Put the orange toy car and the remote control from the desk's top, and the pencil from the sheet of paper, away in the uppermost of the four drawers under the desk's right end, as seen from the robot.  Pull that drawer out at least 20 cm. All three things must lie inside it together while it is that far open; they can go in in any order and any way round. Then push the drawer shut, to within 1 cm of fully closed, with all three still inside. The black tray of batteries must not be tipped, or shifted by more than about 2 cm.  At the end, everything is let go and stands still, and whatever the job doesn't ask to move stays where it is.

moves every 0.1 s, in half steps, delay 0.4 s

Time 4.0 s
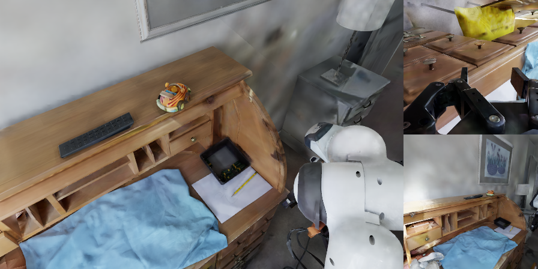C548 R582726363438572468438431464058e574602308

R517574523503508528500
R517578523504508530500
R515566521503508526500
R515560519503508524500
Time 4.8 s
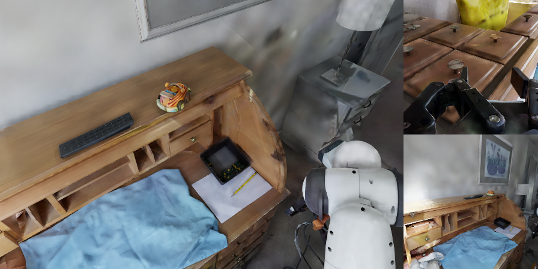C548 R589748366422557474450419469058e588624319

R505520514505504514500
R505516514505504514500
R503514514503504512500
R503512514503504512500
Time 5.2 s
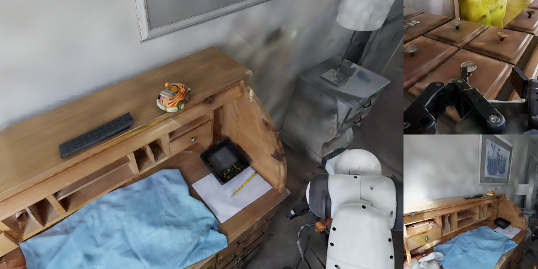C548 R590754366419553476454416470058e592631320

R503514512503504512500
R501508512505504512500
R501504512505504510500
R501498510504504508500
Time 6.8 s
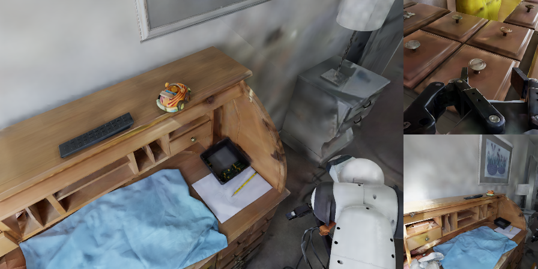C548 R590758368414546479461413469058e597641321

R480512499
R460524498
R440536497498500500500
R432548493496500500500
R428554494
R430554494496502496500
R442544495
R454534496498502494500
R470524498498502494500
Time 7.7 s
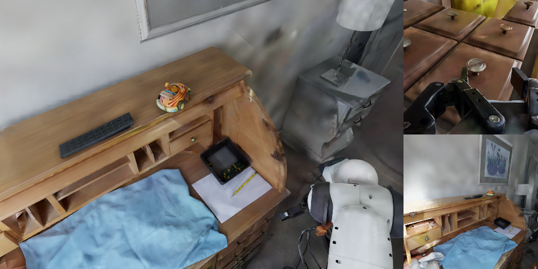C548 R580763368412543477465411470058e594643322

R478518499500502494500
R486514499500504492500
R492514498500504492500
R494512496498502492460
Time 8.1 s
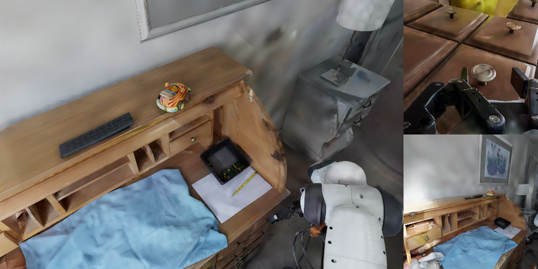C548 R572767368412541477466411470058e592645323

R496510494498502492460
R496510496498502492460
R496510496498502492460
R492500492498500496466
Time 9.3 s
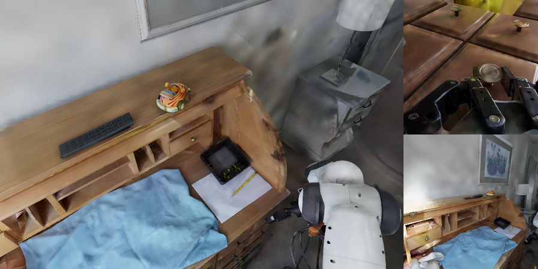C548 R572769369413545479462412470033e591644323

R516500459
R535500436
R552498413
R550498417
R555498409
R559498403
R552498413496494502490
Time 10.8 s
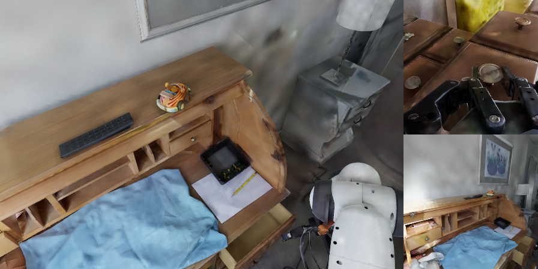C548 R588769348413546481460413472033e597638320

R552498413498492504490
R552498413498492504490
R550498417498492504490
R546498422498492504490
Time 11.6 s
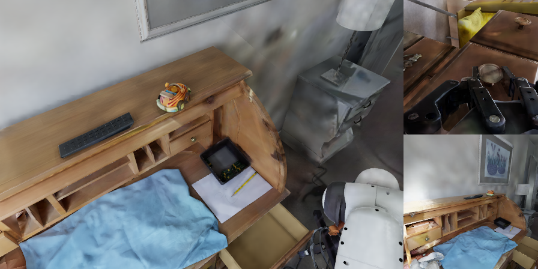C548 R601769331413546482460413472033e603637317

R522498451498492504490
R522498453498492506490
R522498453498492506490
R524498451498492506490
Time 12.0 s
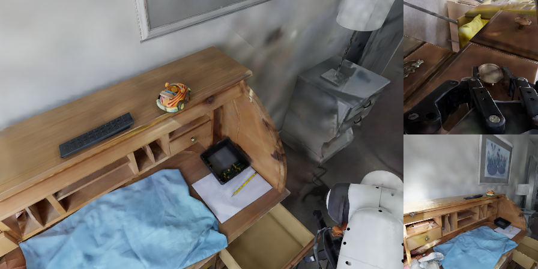C548 R604769328413546482459413472033e605636316

R525498449498492506490
R524498451498492506490
R520498455498492506490
R516498459498492506490
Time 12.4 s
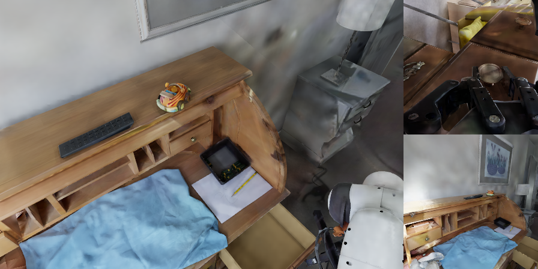C548 R605769326413546482459413472033e605636316

R514498463498490506490
R510498467498492506490
R507498472498492506490
R503498478498492506490
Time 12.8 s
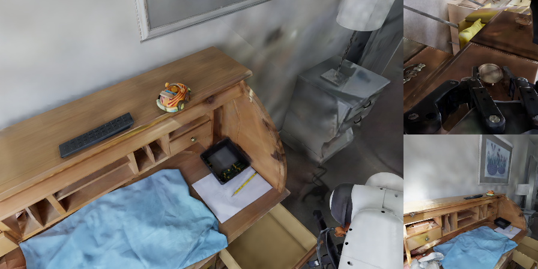C548 R607769324413546481459413472033e606636316

R499498482500492506490
R497498484500492506490
R497498484500494506490
R497498484500494506490
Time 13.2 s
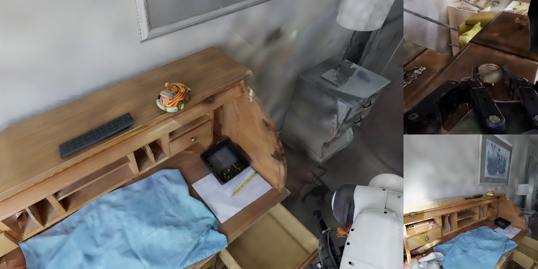C548 R608769322414546481459413472033e607636315

R497498484500494506490
R497498484500494506490
R497498484500494506490
R497498484500494506490
R497498484500494506490
R497498484500494506490
R497498484500494506490
R493498488500494506517
R492498492500494506517
R492498492500494506517
R494500502500496504510
R523488529
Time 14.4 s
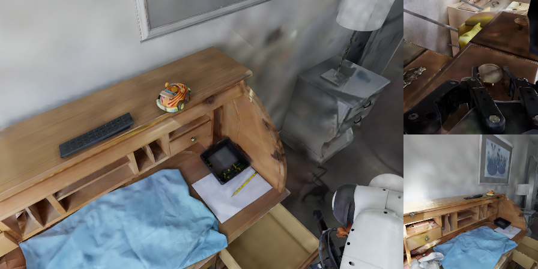C548 R608769321414546480460413472037e607637315

R550474548
R573462564
R567468559
R577444552498510498500
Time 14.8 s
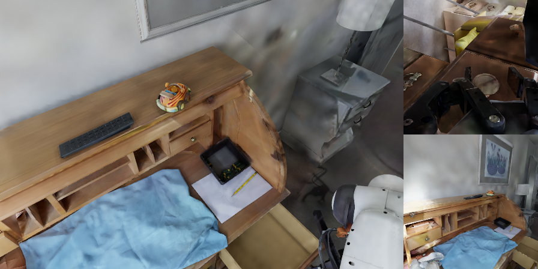C548 R607769318413544478462412473051e608637315

R582420544494518494500
R564388535489528489500
R541360528489536483500
R500348544489540477500
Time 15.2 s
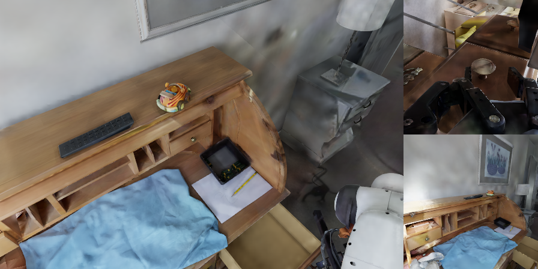C548 R615763324413545478461412473051e609635313

R461344562489542473500
R432358588490538466500
R438400577495528474500
R432410582497526474500
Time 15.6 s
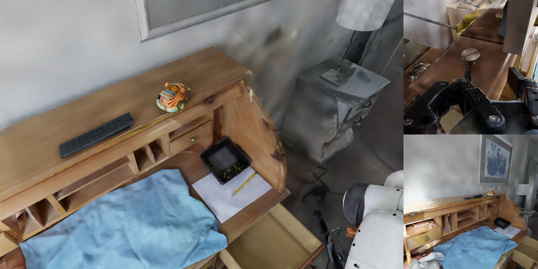C548 R622747325414550486452414486051e606622310

R434414587497528472500
R433408600496532468500
R427396610496532466500
R424386614496534466500
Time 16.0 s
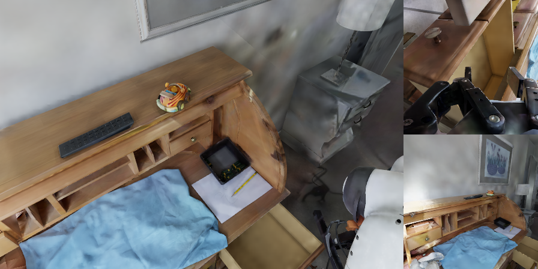C548 R612732334420560492440420496051e595603304

R424382614496534468500
R425382610498534468500
R435396597499532472500
R442408585499530474500
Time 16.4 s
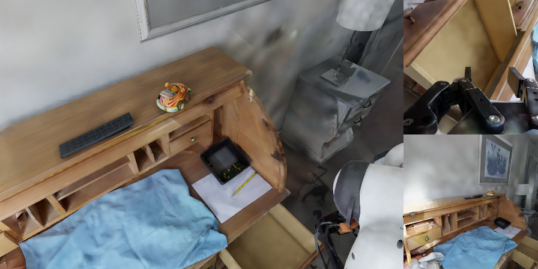C548 R603723345429570496430429506051e585592296

R450420577497528476500
R471440558499522482500
R465452562499522482500
R459458568501524478500
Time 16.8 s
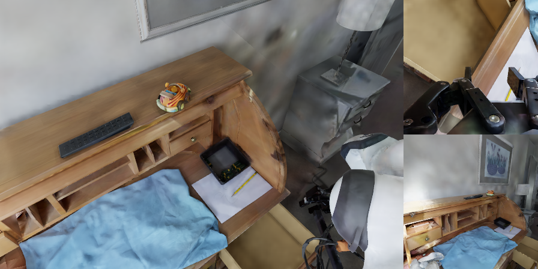C548 R589709360441580502421441519051e576581283

R448460577499528476500
R434466581501530474493
R428474582501532474493
R434482575501532476495
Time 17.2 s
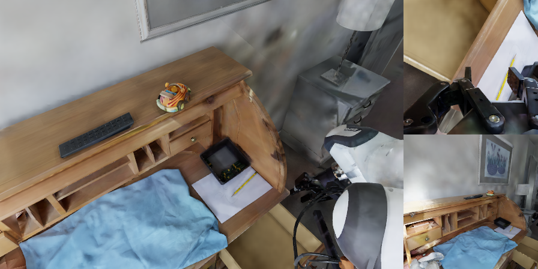C548 R583705367449586504418450528051e573578277

R436494571501532476487
R437504569503534476487
R441512569503534478487
R441526567503534478500
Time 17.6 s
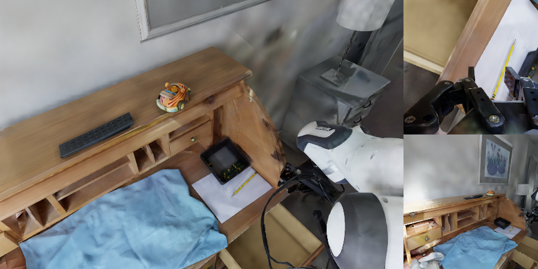C548 R573704374460591507417460538043e569577276

R441538567503534478500
R445542567503532478500
R459532560503524484500
R465524560503522486500
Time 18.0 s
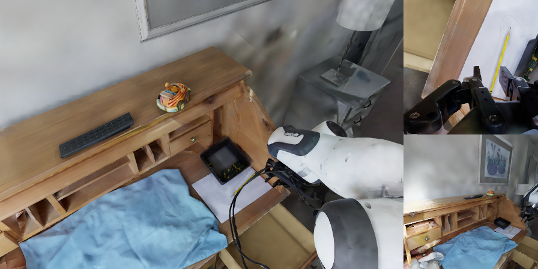C548 R561708381473596512419471551030e563578278

R473516561505520488500
R475512561505520490500
R475510559505518490500
R477506555506516492500
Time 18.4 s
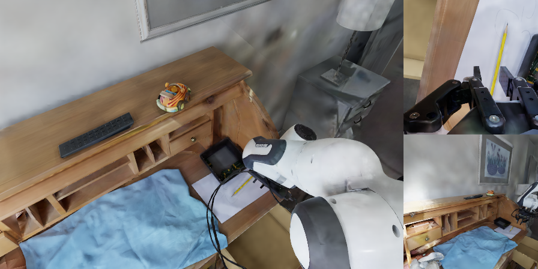C548 R554716383483598513423479560030e558581282

R481502553506514494500
R483500553506512494500
R487498551506512494500
R487498551506512494500
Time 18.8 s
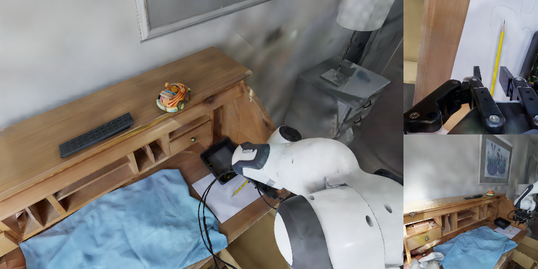C548 R551719386487598513425482564030e554583285

R487498551506512494500
R488494547508510496500
R492492544508508498500
R496488542506508498500
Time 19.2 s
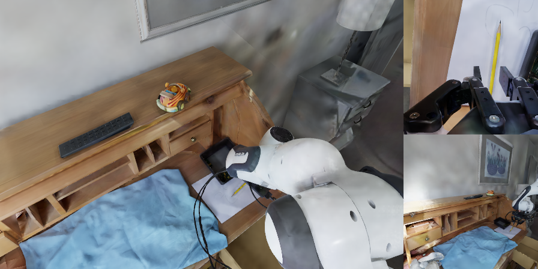C548 R548721387491599513427484567030e551585287

R498486540506506500500
R498484540506506500500
R496484540506506500500
R496488534506506500500
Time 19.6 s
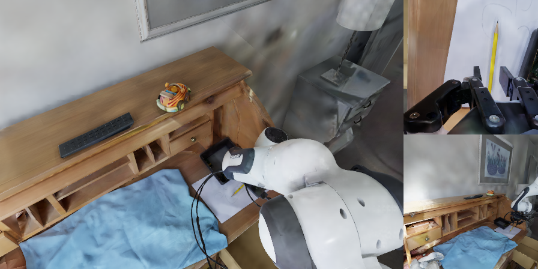C548 R548722388492599514428485567030e550586287

R497494522
R499500512
R500502504
hold
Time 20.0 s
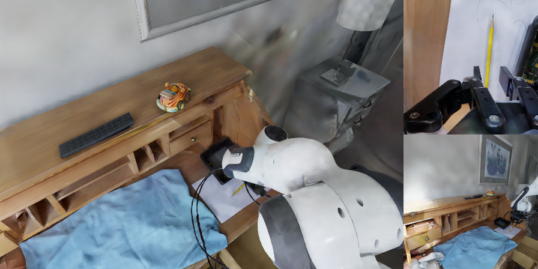C548 R548720391492598516429483568030e550586288

hold
hold
R498498498
R498498496
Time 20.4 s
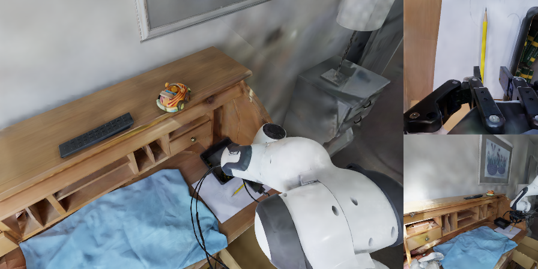C548 R547720393493598517430483569030e549587289

R498498496
R498498496
R498498496
R498498496
R496526504
R497556512500498500500
R497556512
R499576520
R499588528
R501570528
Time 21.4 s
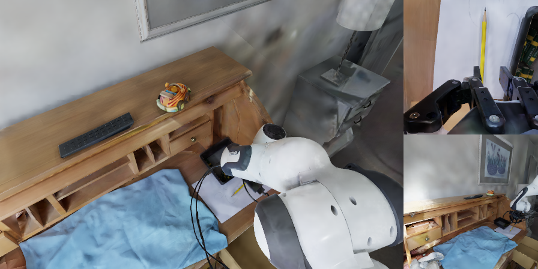C548 R547722393492598517431482570030e548588290

R501558526
R499544524
R497532522
R497528518500494502500
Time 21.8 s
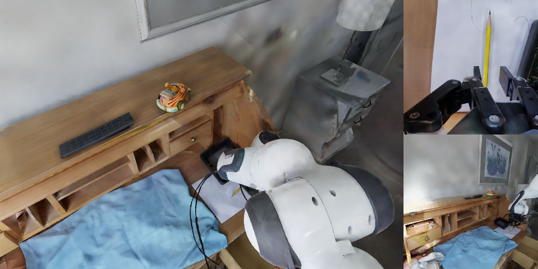C548 R546732394493598517430483570030e545592294

R499522516500494502500
R499520514
R499514512
R499512510
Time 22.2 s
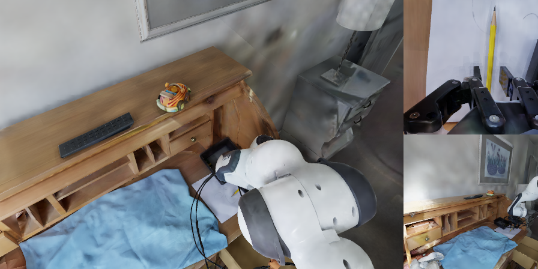C548 R546737396494598517430484569030e544596298

R499510510500496504470
R499510510500496504470
R502508508500498502473
R502506506500498500483
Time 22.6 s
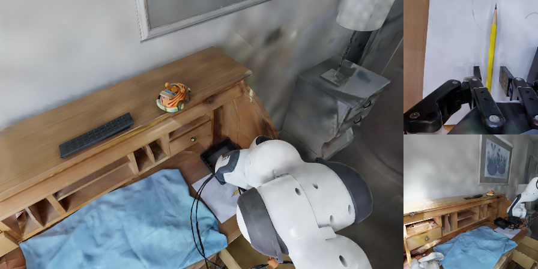C548 R546738396494598517430484569030e544597300

R500504502500500500494
R498504500498500500494
R498504498498500500494
R498504498
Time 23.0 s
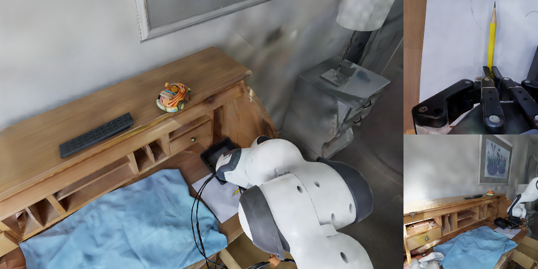C548 R546739397493598517429483568006e545598300

R500504496
R500504496
R500504496
R497474486
R497444474
R501406450
R508370425
R506384426
R501414434
R499450446
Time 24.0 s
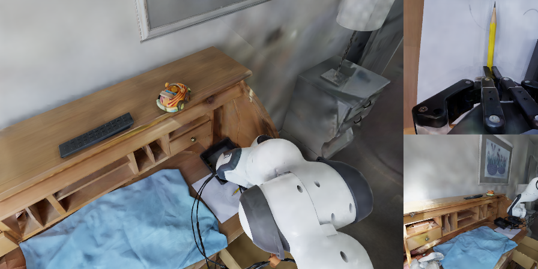C548 R547735397493598517428483568006e546595297

R502472458
R502482468
R503482474
R499480480
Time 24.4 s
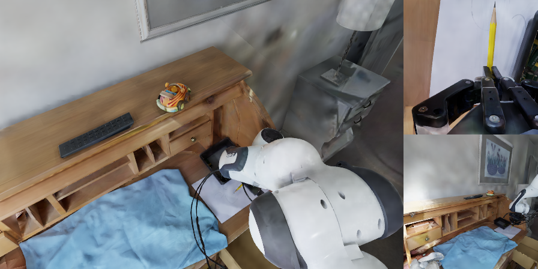C548 R547724393492598518428482567006e548589291

R499482486
R500488492
R500494496
hold
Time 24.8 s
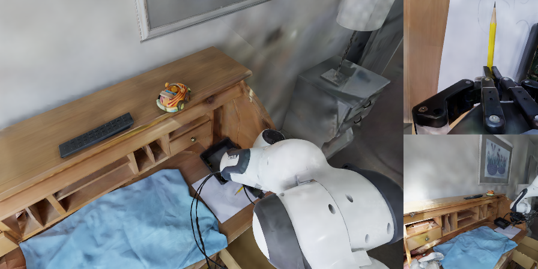C548 R547723389493598516429484568006e549587288

R500504504
R500504504
R500504506
R500504506
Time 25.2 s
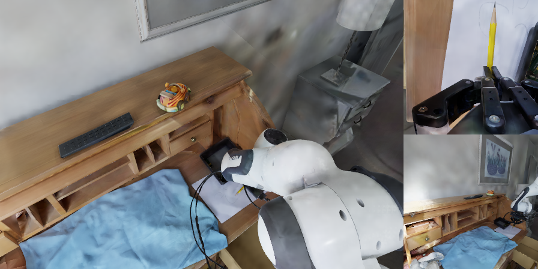C548 R547721388492598516429483568006e550585287

R500504506
R500504506
R500504506
R500504506
R503510476496500496494
R507514446494500492494
R510518419490500493494
R509516401488500493494
R509510393488500493494
R509502391490500495494
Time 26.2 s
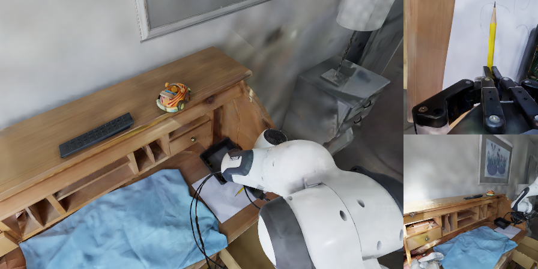C548 R548723386494599515429485568006e549585286

R506500390490500497494
R506500388490500497494
R504502390490500497494
R507508392490500497494
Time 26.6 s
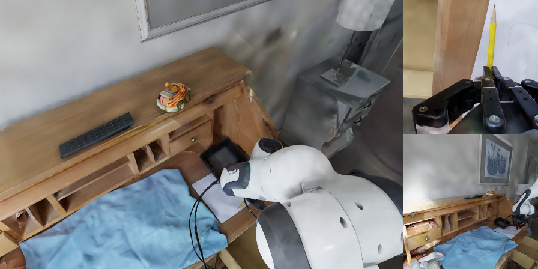C548 R550728372501600506428496569006e549583282

R507512394492498496494
R509516397492498498494
R513526405494498498494
R516536415496498498494
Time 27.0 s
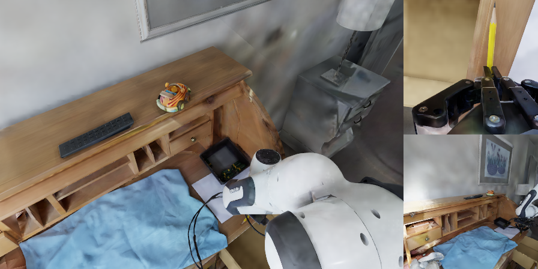C548 R552730357506600499427505568006e551580278

R520542423
R525554437502498498494
R529568448504496498494
R532576458504496498494
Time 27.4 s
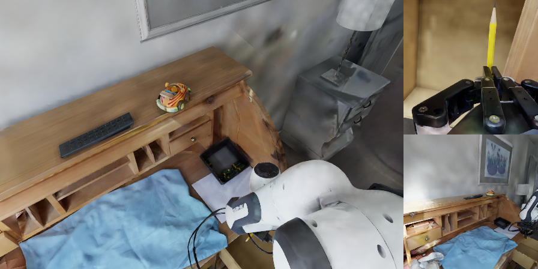C548 R554735344509599494427511567006e551579276

R540586468504496498494
R545592476504496496494
R543592482504496498494
R533596488506500500494
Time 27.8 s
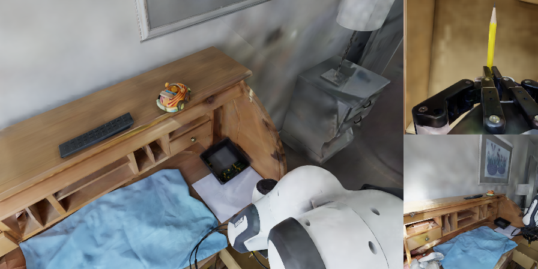C548 R558744334511599493426513566006e549582281

R524600497506502502494
R516592503506504504494
R508588510506506504494
R503578514506508506494
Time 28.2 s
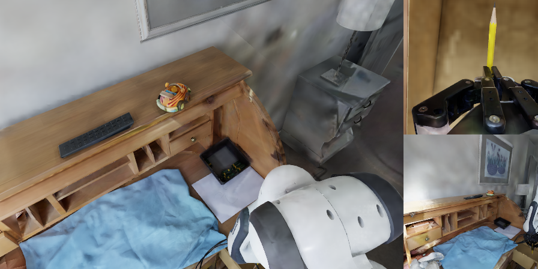C548 R563757330512599494426513566006e547591292

R499568516506508506494
R499558514506508506494
R499548514506506504494
R501532512506504504494
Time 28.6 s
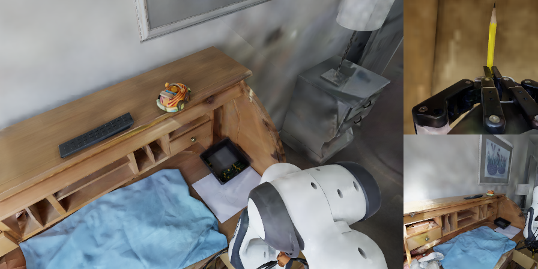C548 R564768329511599495428512568006e550599303

R501526510506502502494
R500520508
R502520508
R502518508
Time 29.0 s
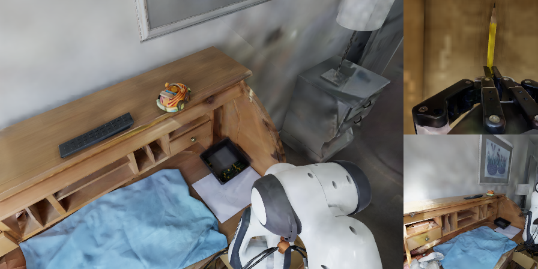C548 R563776330509600495430509570006e553607310

R504518508
R504518506
R504514506
R504510506
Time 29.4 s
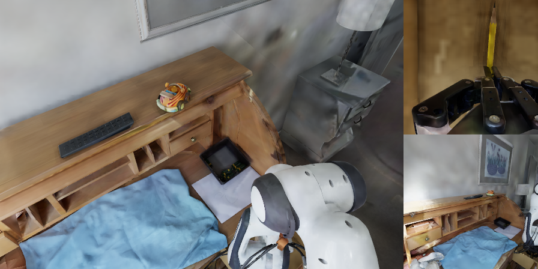C548 R563778330509600496430509570006e553610312

R502506506
R502504506504500502516
R502502506504500502516
R504500506504500502515
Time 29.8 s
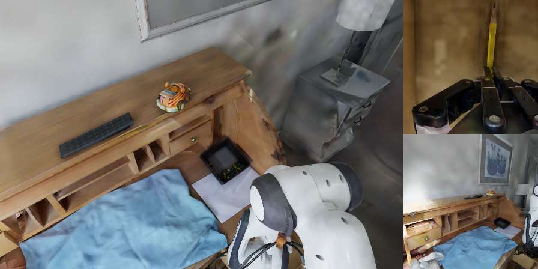C548 R563781330509600496430509571006e553612314

R506500504502500500506
R504500502
hold
hold
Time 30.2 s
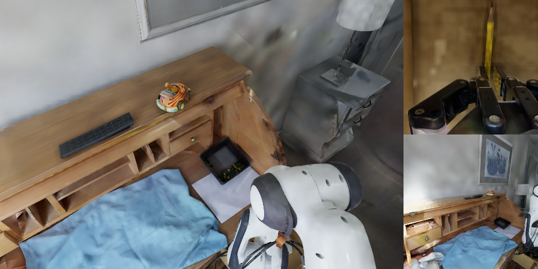C548 R563781331508600497430508571022e554612314

hold
hold
hold
hold
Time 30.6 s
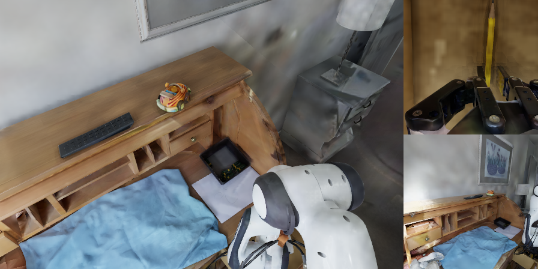C548 R563781331508600497430508571022e555613314

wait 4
R500460500
R502422500500496498500
R504376494498490496500
R503340484492486494500
R477320479490486503506
R467358474490492506506
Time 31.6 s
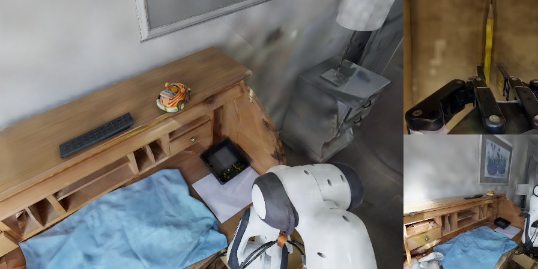C548 R564778332510600498429508570022e551608310

R444362469491494514500
R436368469489498521506
R425362476489500525506
R413352488489500527511
